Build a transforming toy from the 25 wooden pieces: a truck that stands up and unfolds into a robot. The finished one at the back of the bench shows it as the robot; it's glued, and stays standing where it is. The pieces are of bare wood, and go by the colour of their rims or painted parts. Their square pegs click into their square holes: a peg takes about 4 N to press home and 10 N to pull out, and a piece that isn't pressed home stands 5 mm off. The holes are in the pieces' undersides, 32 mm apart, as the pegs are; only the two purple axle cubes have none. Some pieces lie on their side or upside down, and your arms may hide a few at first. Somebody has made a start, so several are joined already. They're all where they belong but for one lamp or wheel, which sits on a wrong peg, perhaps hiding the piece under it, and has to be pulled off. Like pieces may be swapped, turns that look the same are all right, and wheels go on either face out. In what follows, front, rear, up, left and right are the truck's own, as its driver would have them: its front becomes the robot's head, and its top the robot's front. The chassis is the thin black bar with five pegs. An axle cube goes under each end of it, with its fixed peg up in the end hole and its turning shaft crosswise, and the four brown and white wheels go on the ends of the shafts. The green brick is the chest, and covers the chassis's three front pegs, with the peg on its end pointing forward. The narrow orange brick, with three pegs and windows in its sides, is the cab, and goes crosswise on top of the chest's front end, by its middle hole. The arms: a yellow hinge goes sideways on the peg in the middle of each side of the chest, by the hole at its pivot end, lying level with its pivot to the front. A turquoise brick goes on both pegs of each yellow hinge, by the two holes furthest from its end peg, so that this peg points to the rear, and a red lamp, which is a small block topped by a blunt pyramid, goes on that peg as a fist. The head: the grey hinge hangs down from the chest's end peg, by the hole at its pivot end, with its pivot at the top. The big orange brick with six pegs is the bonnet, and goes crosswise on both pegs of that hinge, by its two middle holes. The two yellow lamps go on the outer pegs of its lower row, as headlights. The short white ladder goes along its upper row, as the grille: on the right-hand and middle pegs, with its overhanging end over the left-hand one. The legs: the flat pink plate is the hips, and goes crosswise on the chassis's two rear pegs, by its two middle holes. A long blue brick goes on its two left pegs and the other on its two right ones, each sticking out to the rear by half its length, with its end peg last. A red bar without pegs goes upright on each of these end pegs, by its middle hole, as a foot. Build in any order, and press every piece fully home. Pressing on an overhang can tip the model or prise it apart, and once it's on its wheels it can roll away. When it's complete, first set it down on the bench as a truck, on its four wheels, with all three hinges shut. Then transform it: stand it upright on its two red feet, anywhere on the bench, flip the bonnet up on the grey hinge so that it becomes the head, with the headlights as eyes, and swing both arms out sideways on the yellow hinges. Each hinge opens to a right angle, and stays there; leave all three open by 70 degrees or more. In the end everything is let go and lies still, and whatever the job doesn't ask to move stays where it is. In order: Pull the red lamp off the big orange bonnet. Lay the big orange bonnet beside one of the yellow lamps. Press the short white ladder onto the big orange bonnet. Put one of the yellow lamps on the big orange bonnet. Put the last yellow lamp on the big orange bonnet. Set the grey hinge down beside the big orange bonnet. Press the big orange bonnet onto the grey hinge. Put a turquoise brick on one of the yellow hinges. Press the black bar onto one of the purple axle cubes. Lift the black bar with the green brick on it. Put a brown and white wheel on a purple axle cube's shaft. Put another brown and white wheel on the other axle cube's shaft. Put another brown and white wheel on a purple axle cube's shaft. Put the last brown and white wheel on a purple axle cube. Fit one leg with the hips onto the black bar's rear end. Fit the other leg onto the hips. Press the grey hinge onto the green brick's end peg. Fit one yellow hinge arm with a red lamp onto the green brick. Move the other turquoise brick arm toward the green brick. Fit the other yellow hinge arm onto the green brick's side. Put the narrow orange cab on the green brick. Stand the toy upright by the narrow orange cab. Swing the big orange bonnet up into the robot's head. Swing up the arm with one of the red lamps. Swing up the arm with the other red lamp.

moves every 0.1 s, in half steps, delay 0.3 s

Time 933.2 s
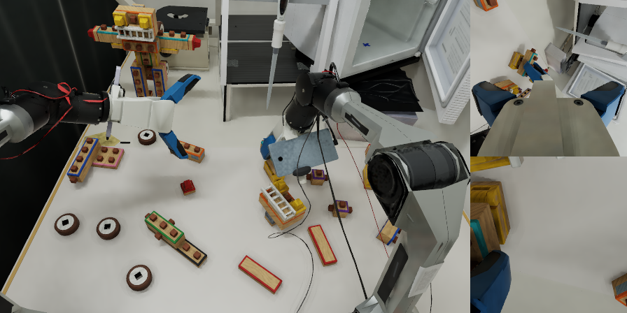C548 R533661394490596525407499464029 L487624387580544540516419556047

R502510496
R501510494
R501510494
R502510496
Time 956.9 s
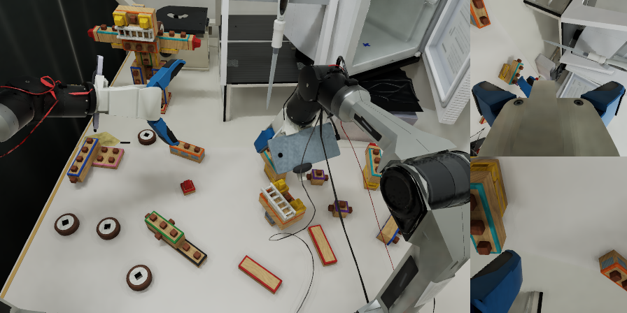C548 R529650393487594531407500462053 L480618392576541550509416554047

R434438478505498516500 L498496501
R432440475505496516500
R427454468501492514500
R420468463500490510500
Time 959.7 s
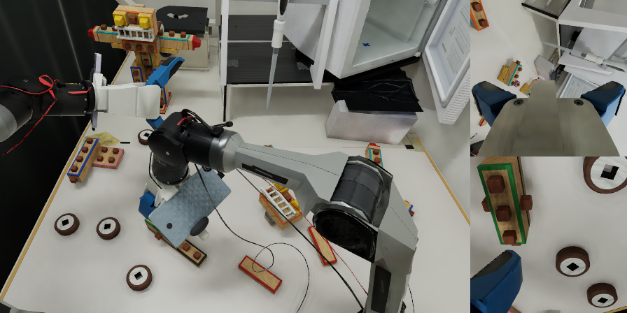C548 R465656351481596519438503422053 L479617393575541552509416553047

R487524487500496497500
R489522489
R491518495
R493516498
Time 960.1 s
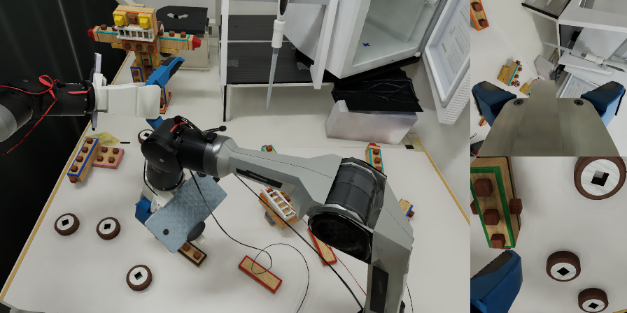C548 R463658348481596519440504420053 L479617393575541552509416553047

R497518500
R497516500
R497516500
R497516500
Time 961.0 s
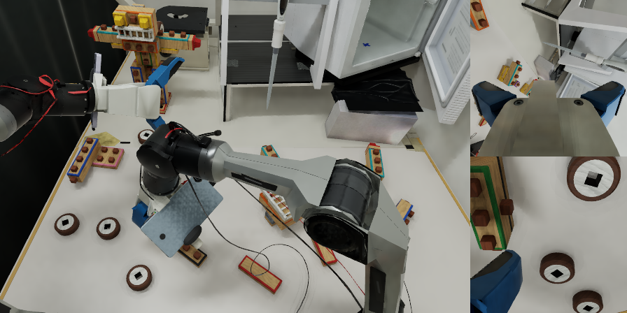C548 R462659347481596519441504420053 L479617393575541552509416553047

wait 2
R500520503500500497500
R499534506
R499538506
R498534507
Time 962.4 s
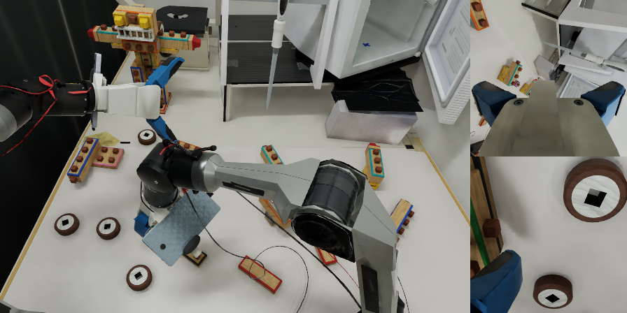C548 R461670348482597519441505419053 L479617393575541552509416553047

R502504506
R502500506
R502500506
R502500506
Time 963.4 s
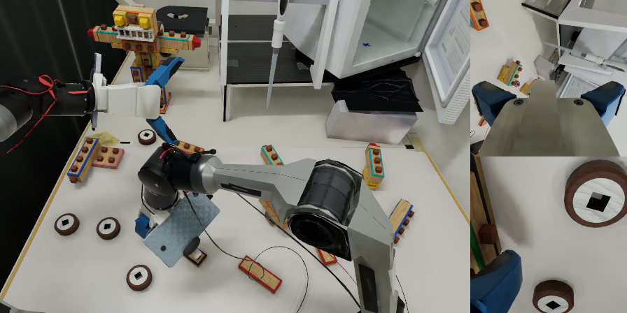C548 R461672348483597519441505419053 L479617393575541552509416553047

R500498500502500499460
R499498498502500499460
R499500498500500500463
R499498498500500500472
R499498498500500500472
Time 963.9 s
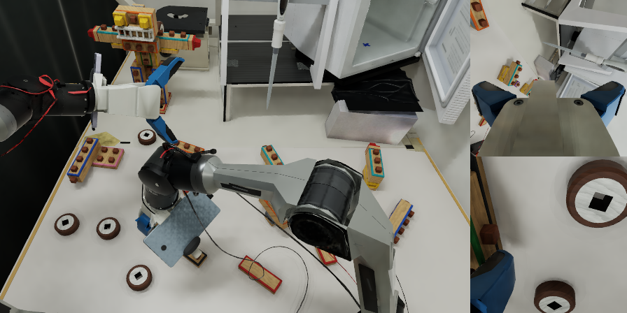C548 R461672349483597519441506420038 L479617393575541552510416553047

R499498498500500500472
R499500498
hold
R501476502
R504452502
R527428522501506502490
R549412540502512506490
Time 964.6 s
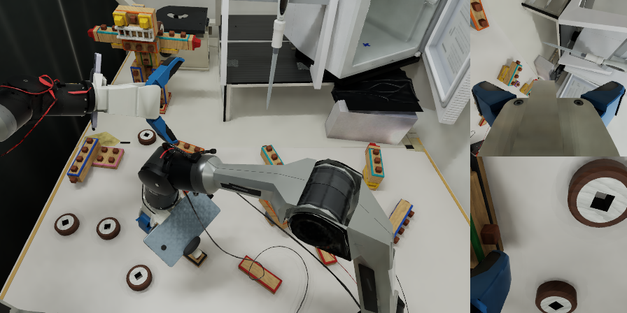C548 R461672349483597520440506420029 L479617393575541552510416553047

R573404557503516510490
R588402566504520512490
R588420553503518510490
R582438537501516507490
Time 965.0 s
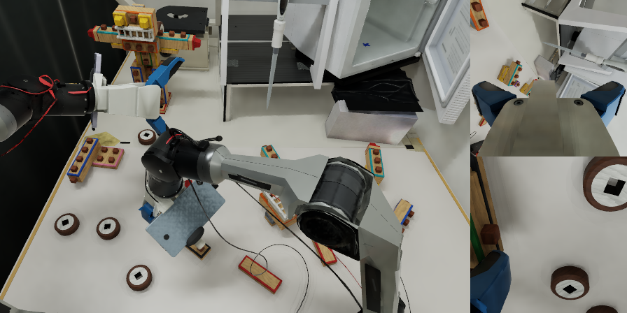C548 R465663353483596521437506422029 L479617393575541552510416553047

R575448527501514507490
R550464512499508506490
R550464512499508506490
R558460513501510507490
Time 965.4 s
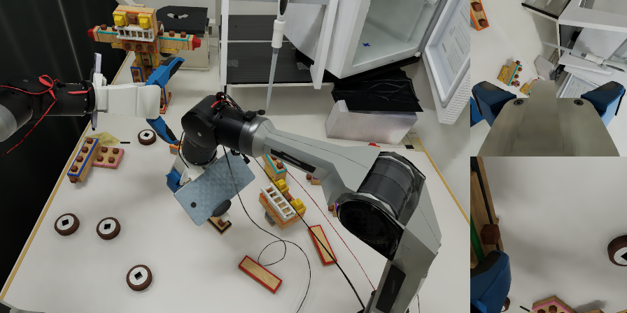C548 R479651364481595526429505430029 L479617393575541552510416553047

R571454516502514509490
R553464509502510506490
R555464508502510506490
R562462507502510506490
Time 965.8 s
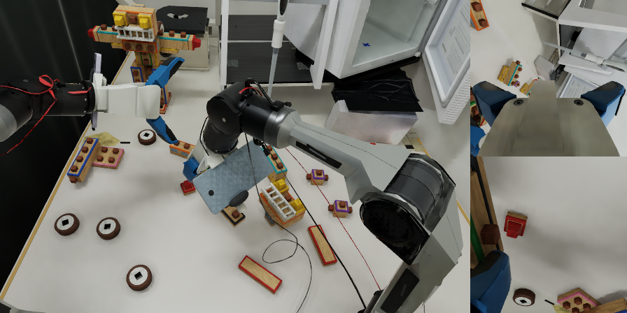C548 R488646367480594528424503435029 L479617393575541552510416553047

R576456509503514508490
R557466504502510506490
R556466500502510506490
R562466497503512508490
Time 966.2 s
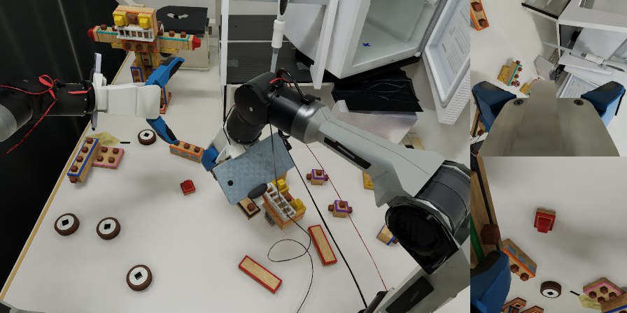C548 R498640371480593532419503441029 L479617393575541552510416553047

R576462499503514508490
R554470498504510505490
R556474497504510505490
R566476496504514505490
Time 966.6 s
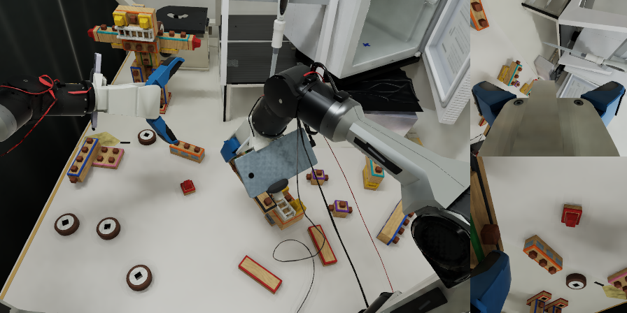C548 R508635373480591535415502448029 L479617393575541552510416553047

R581474500504518505490
R557478498504512505490
R556488500501514504490
R564496501498518504490
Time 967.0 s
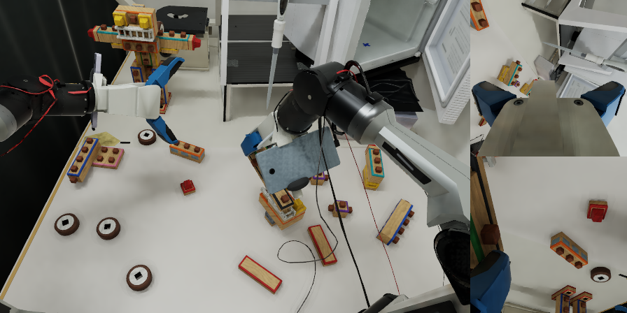C548 R519632374482590539411502455029 L479617393575541552510416553047

R578498505498522504490
R557496501500514503490
R552506508497514502490
R554518514494518502490
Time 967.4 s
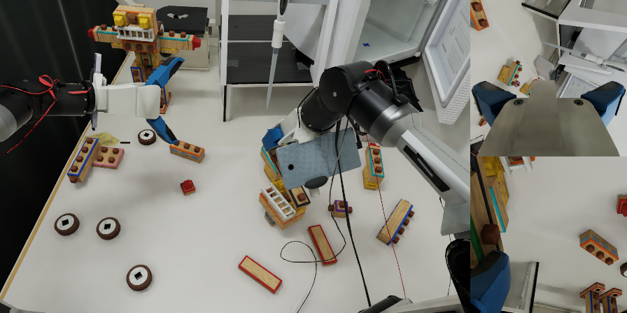C548 R531630375486590541406501465029 L479617393575541552510416553047

R566528519491522502490
R545526513493516501490
R541534516490516500490
R543542522488518501490
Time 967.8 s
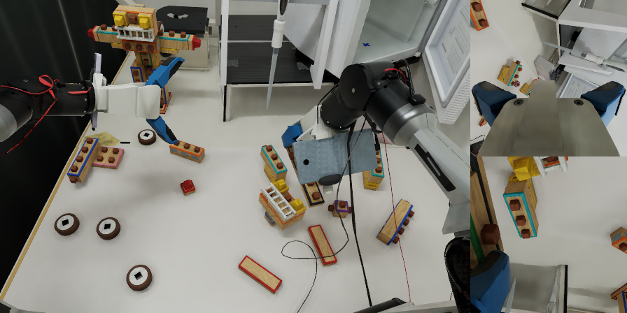C548 R542631378490590541403501476029 L479617393575541552510416553047

R553552529486522501490
R535532526491516502490
R535530526494516502490
R537530527495516504490
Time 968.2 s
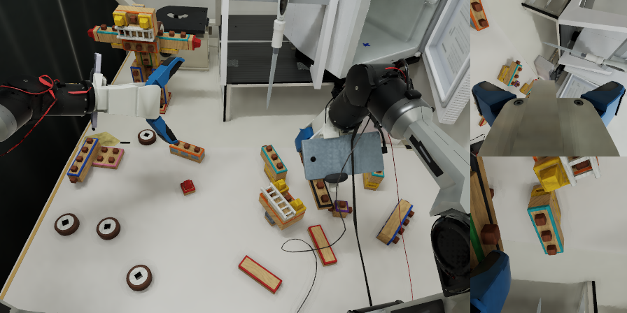C548 R551639380496593535401501485029 L479617393575541552510416553047

R541532526495516504490
R535528526495514504490
R519514521500510503490
R508512517501508504490
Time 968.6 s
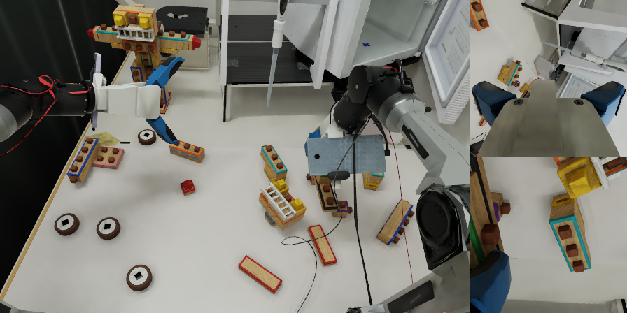C548 R558646383500596529400501495029 L479617393575541552510416553047

R504514515502506503490
R506516513502506503490
R505516509
R507518505
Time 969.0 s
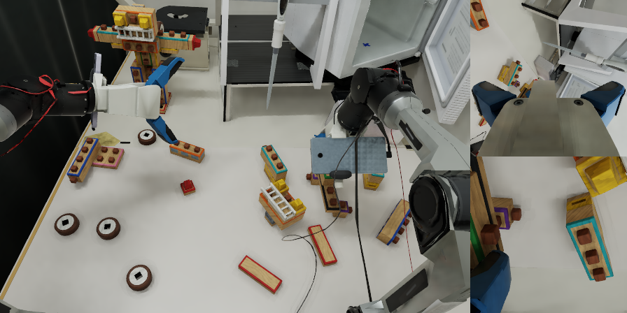C548 R562651385501597526400501500029 L479617393575541552510416553047

R505518503500504503490
R504518505
R501518504
R500512503
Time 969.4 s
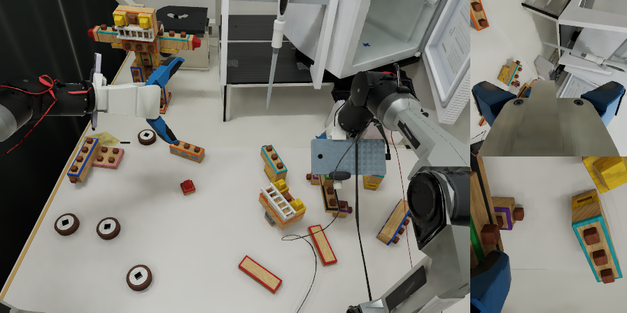C548 R564653386501596526400501502029 L479617393575541552510416553047

R497506502
R497502502
R496502501
R496502501
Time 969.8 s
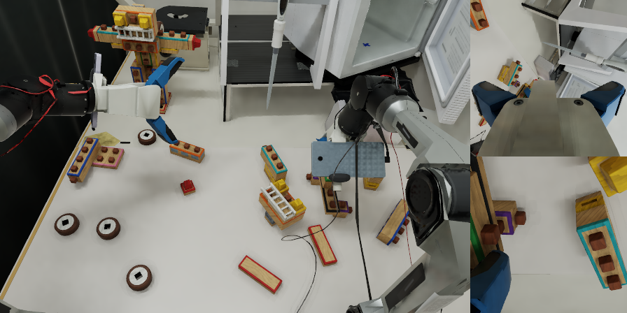C548 R565655386502597526400501503029 L479617393575541552510416553047

R494502502
R497500502
hold
hold
hold
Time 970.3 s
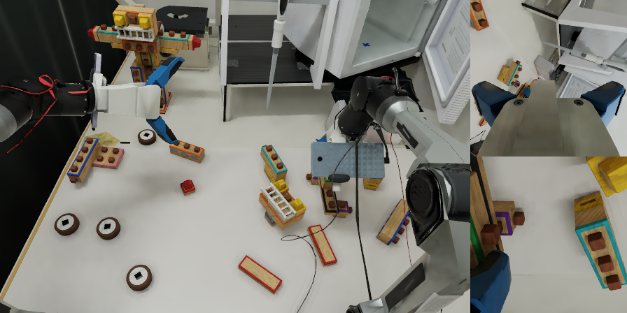C548 R565656387501597526400500503029 L479617393575541552510416553047

hold
R499504498
R499510498
R499514498
R499516498498500501490
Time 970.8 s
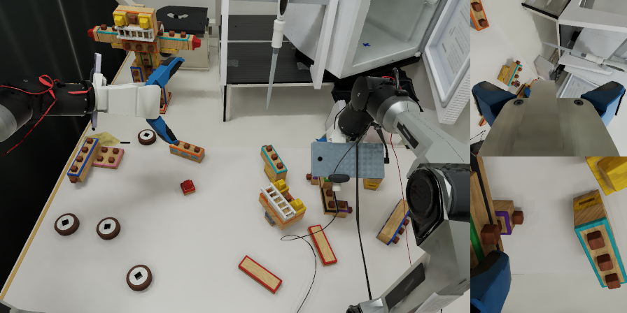C548 R565656387501597526400500503029 L479617393575541552510416553047

R497514500
R498508501
R500506500
hold
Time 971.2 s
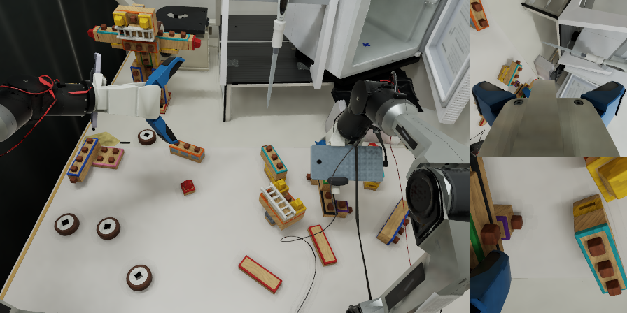C548 R565658386500597526400499503029 L479617393575541552510416553047

hold
R500508500
R500514500
R500518500
R500516500
R499512498
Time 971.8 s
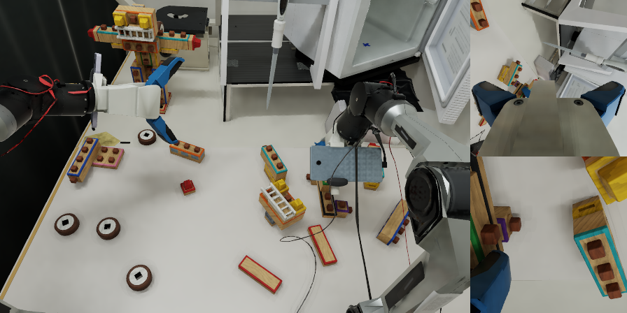C548 R564659386500597526400499503029 L479617393575541552510416553047

R499506498
R500504497
R500504497
R500504497
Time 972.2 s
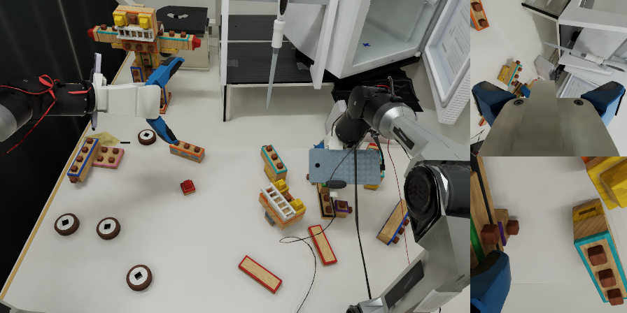C548 R564661387500597526400499503029 L479617393575541552510416553047

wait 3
R499522486493496501490
R498542471486494501490
R498554458480492500490
R496562447476492501490
R498560446474498500490
R498562446474504500490
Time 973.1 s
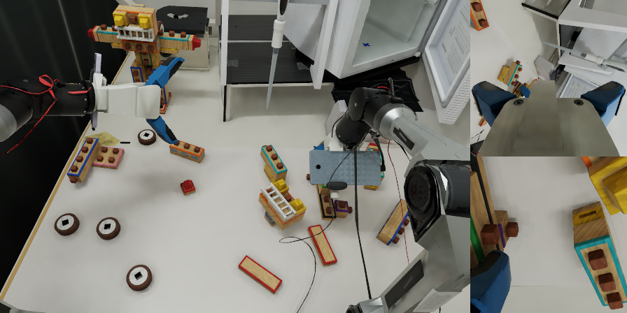C548 R564662386499597526400499501029 L479617393575541552510416553047

R499560447474510500490
R499560450476512499490
R499558450476514499490
R500558449476514499490
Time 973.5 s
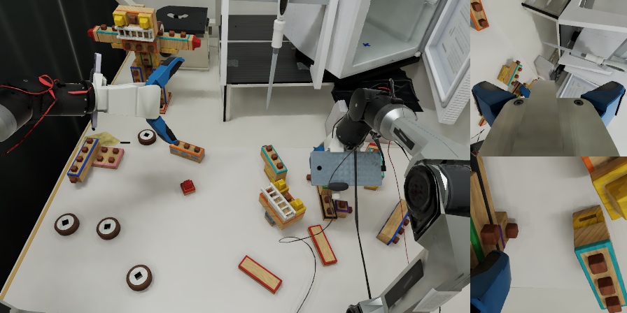C548 R564662386499597526400499500029 L479617393575541552510416553047

R502534470486506498490
R503510490496500498490
R502500499499494498490
R501490502500492497490
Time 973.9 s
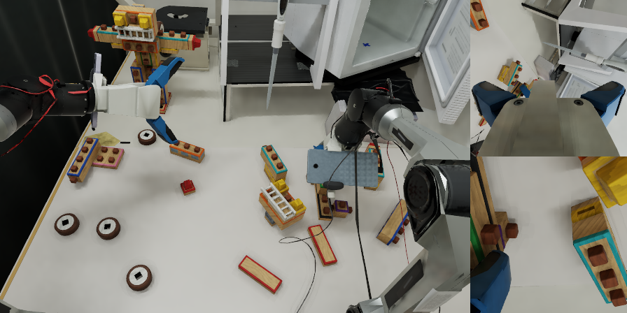C548 R564662387500597526400498506029 L479617393575541552510416553047

R500492500500492497490
R502494499
R502494499
R502494499
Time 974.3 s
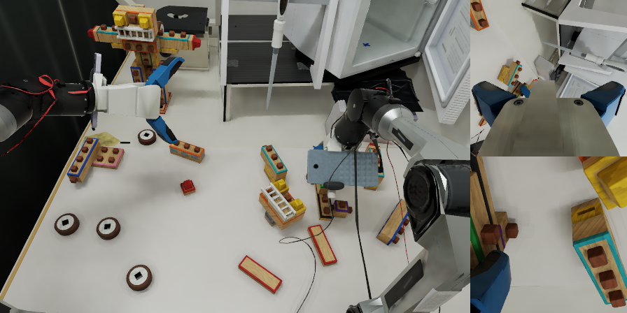C548 R564662387500597526400498505029 L479617393575541552510416553047

R502494499
R500494497
R499494498
R500494500
R500494503
R500494503
R500494503
